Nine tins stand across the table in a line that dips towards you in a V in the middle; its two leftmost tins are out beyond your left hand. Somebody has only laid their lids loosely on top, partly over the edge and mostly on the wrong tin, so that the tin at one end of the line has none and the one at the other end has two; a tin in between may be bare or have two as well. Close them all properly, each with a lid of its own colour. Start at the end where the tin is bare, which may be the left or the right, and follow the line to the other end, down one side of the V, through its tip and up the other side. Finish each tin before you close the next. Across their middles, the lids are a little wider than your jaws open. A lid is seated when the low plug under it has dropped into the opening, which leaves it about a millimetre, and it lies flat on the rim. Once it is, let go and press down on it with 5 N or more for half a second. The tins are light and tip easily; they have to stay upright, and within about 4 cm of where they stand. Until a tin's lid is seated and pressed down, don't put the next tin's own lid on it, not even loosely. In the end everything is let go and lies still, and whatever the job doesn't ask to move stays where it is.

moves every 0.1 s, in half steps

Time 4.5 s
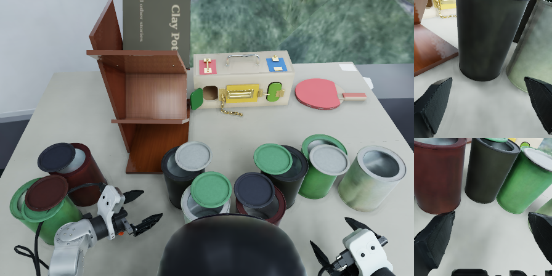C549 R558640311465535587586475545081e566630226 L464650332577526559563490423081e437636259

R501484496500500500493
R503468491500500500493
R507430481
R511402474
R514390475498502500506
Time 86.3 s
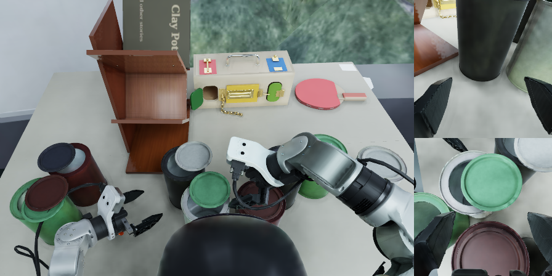C549 R510627327438578512522503597080e565591289 L464650332577526559563490423081e437636259

R481502509
R487500506
R491504506
R492510503
R492510503
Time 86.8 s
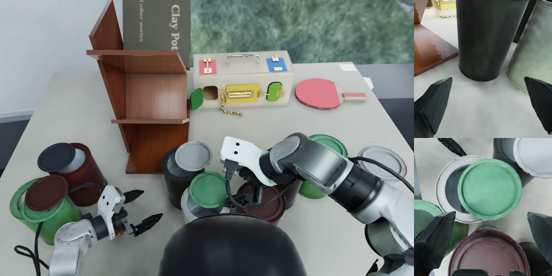C549 R507628329438577513523502597080e563592290 L464650332577526559563490423081e437636259

R494510501
R496508501
R498506500
R496502501
hold
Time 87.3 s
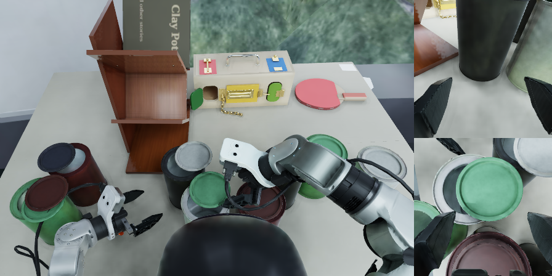C549 R507629329438577513523503597080e563593290 L464650332577526559563490423081e437636259

hold
hold
hold
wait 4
R496506501
R492510501
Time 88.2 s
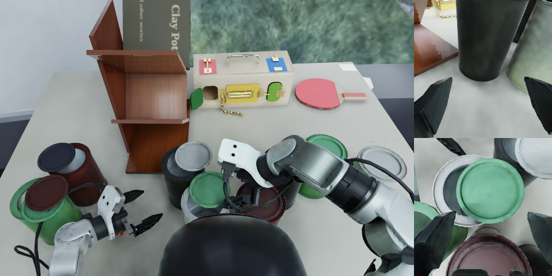C549 R506629329438577513523502597080e562593291 L464650332577526559563490423081e437636259

R488514502
R489518504
R491516504
R492512503
R494508501
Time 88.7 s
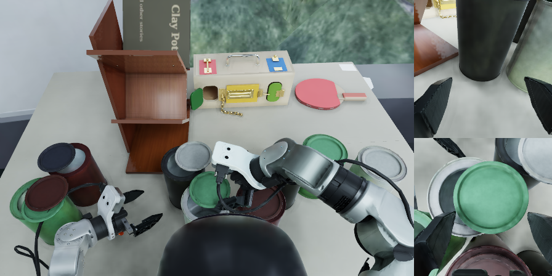C549 R503632329438577513522502597080e560594292 L464650332577526559563490423081e437636259

R494506501
R494506499
R494506499
R496504499
R498504498
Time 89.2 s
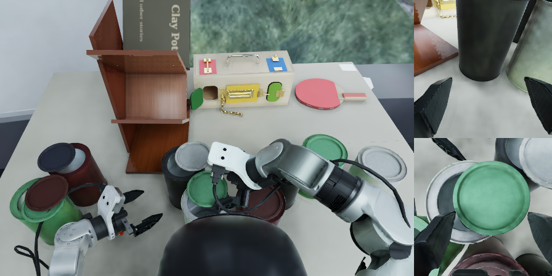C549 R501632330438577513522501597080e559595293 L464650332577526559563490423081e437636259

R498502500498500498494
R498502500498500498494
R498500500500500498495
R500496500500500500506
R500486498
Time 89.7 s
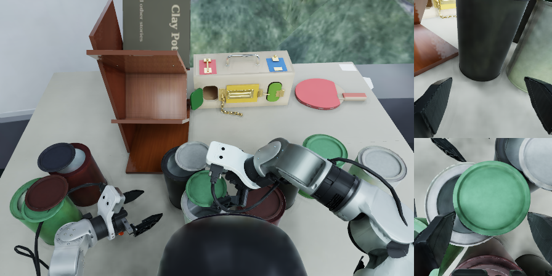C549 R501632330438578513522501597080e559595293 L464650332577526559563490423081e437636259

R500478498
R502474498
R502474500
R502480498
R500488498
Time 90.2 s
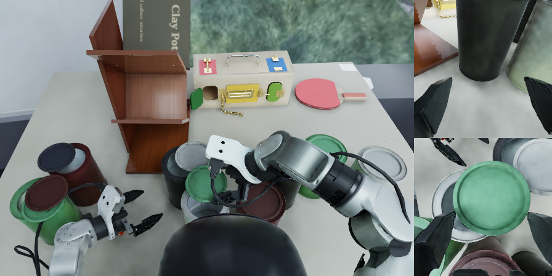C549 R501628330439578514522500597080e558592293 L464650332577526559563490423081e437636259

R499496496
R500496498
R500496498
R500496498
R500496498
hold
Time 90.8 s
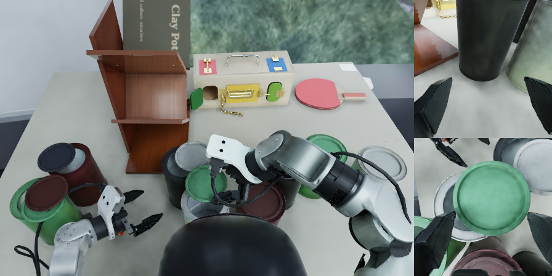C549 R501627330439578513522501597080e558592293 L464650332577526559563490423081e437636259

hold
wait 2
R506498487
R514496475
R526492451
R533494433
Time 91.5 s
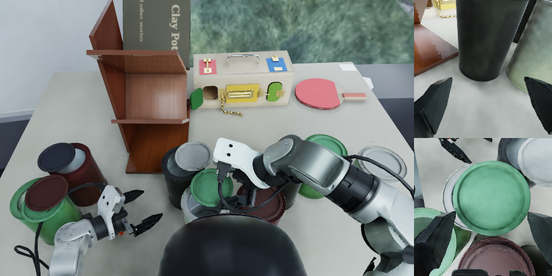C549 R504626327438578514524501597080e562591291 L464650332577526559563490423081e437636259

R529494436
R526498432
R528500430
R532502429
R526506430
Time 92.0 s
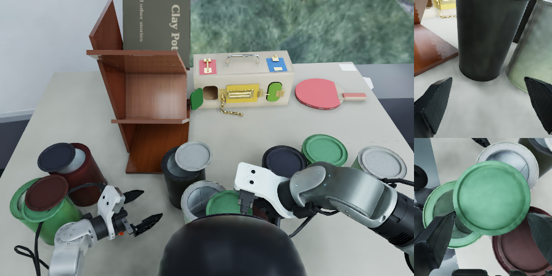C549 R513625311439578514523501597080e573590280 L464650332577526559563490423081e437636259

R524510439
R519510448
R513508457
R507506470
R506510477
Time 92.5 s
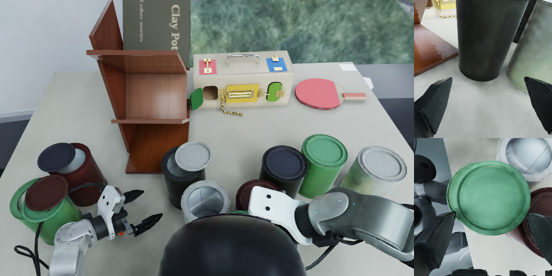C549 R517626302439578514522500597080e578589270 L464650332577526559563490423081e437636259

R505512481
R507514482
R503512483
R500516490
R497518494
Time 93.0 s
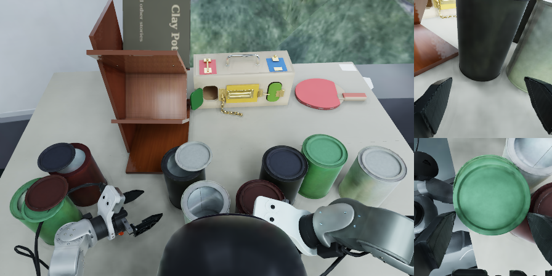C549 R518628299438578514522500598080e580588267 L464650332577526559563490423081e437636259

R498516498
R498516498
R500516500
R500514500
R502512500
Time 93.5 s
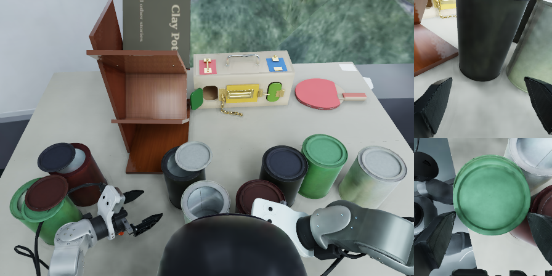C549 R517629299438577513521500598080e580589267 L464650332577526559563490423081e437636259

R502510500
R502510500
R502510500
R502506500
R502504500
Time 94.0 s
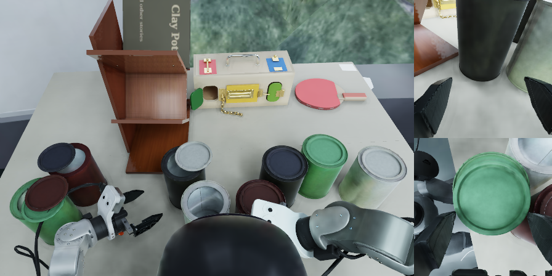C549 R517630299438577513522501598080e580590268 L464650332577526559563490423081e437636259

hold
hold
hold
hold
R494500503
R485502507
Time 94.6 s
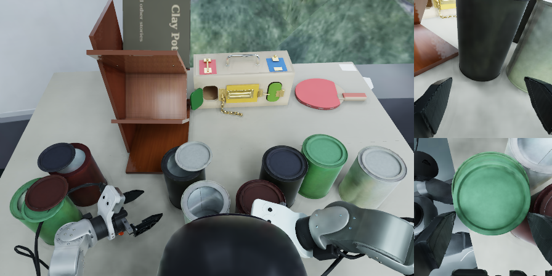C549 R517630299438577513522501598080e580590268 L464650332577526559563490423081e437636259

R481504506
R482504501
R490504500
R492502499
R496502499
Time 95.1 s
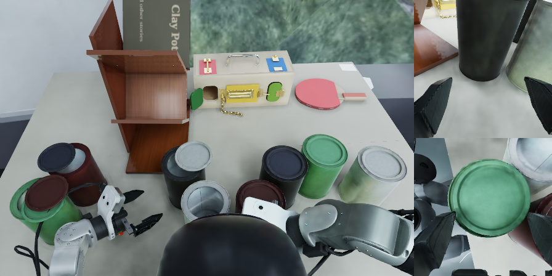C549 R514631300438577513522501597080e578591272 L464650332577526559563490423081e437636259

R497500496
R499500496498500498514
R497498496
R497500496
hold
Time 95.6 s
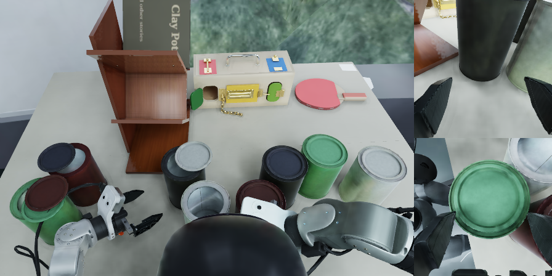C549 R514631300439578513522501597080e578591273 L464650332577526559563490423081e437636259

hold
R504500497
R506498497
R506490499
R502480500
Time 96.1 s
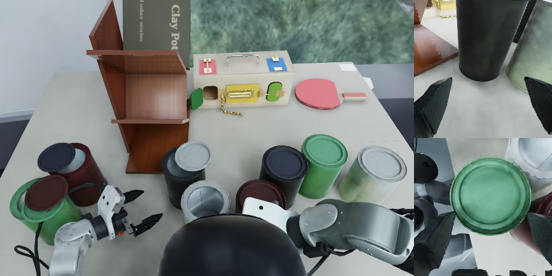C549 R515631300439578512523503597080e578591272 L464650332577526559563490423081e437636259

R500482502
R500490502
R498496502
R498496502
R498496502
R498496502
R500496502
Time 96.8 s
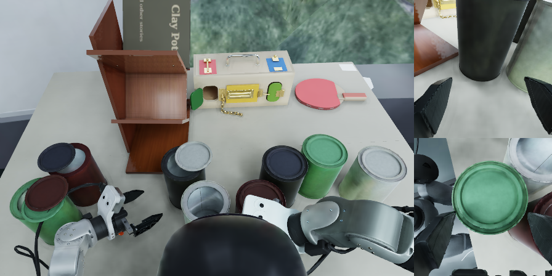C549 R515629300439578513522502597080e578590272 L464650332577526559563490423081e437636259

hold
hold
hold
hold
R496498501500500500460
R492496501500500500460
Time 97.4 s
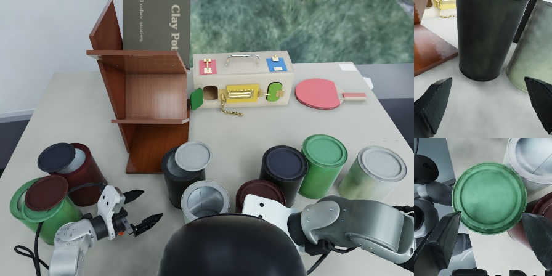C549 R514628300439578513522501598058e577590273 L464650332577526559563490423081e437636259

R482496501500500500460
R478500500498500500460
R473506499498500500472
R475508498496502499489
R484512499
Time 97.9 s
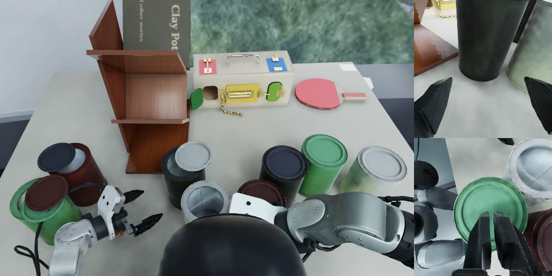C549 R509628301438577513522501598006e575591278 L464650332577526559563490423081e437636259

R494518499
R498520502
R494518503
R493514505
R495512505
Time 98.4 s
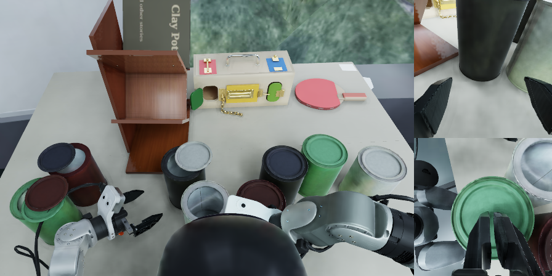C549 R508631301439578512522502598006e574592279 L464650332577526559563490423081e437636259

R502510510
R510510510
R504512501
R499514492
R495514485
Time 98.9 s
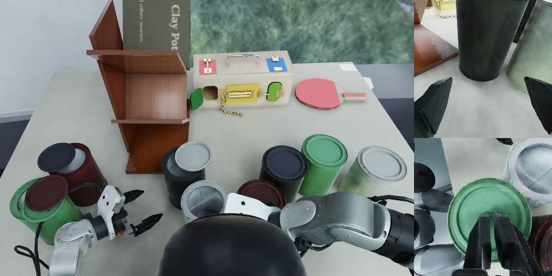C549 R507631303437577515523500597006e574593279 L464650332577526559563490423081e437636259

R501518484
R507522484495496497500
R512524486495496497500
R516526489495496495500
R521530490495498493500
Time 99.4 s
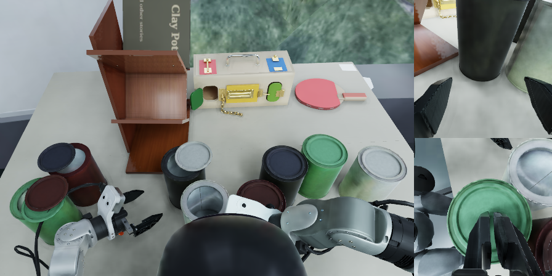C549 R506631302434574515522500597006e575594278 L464650332577526559563490423081e437636259

R521530490494500491500
R521530490494500489500
R520530488492500487500
R520530488492502487500
R520530488492502487500
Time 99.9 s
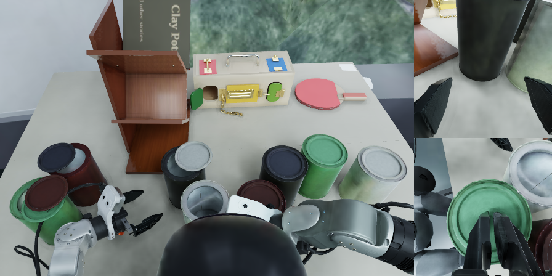C549 R506631302433573515521499598006e575594278 L464650332577526559563490423081e437636259

R520530488492502487500
R520528488492502487500
R520528488492502487500
R520530488492502487500
R520530488492502487500
R520530488492502487500
R520530488492502487500
R520530488492502487500
R520530488492502487500
R518522489492502487500
R514514489490502488500
R512498490490502488500
R506482491490500492500
R500470502493502495540
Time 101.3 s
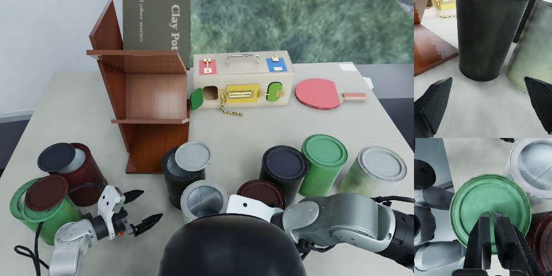C549 R508629302439578514522500598013e574592279 L464650332577526559563490423081e437636259

R492458514496502501540
R489466539498506502540
R485476562499508504540
R487488563501508504530
R491494573500512502514
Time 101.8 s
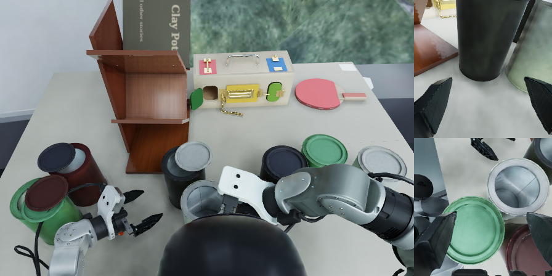C549 R505623311437576515526502597079e569590285 L464650332577526559563490423081e437636259

R489496577502512502500
R485496584502512502500
R485500588505512503500
R484502590505512503500
R484504590505512503500
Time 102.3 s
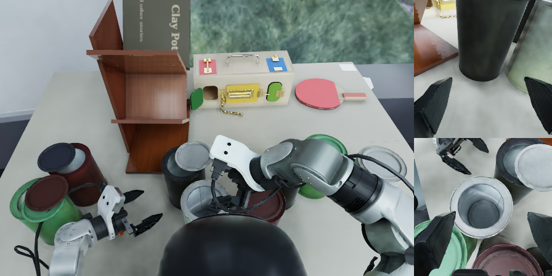C549 R501624328436574520533503594080e561591291 L464650332577526559563490423081e437636259

R483506588505512503500
R487508584505512503500
R489506573507510503500
R492502558506508501500
R494502546506504501500
